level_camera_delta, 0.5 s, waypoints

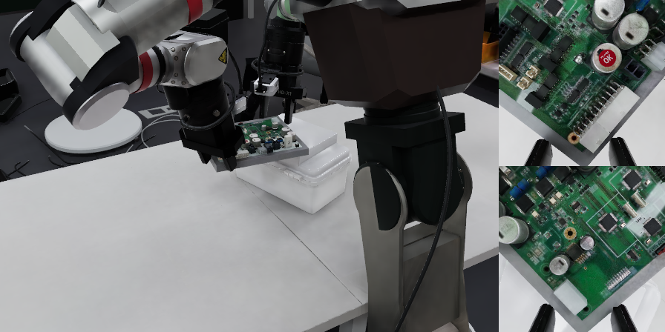R 59 508 1059, -9 96 -25, -92 1 39, 46. L -60 507 863, 15 96 25, 87 -1 -49, 44. Camera 691, 0 52 86, 100 0 0

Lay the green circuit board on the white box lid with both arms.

R556502593498486502495 L592498595503485499496
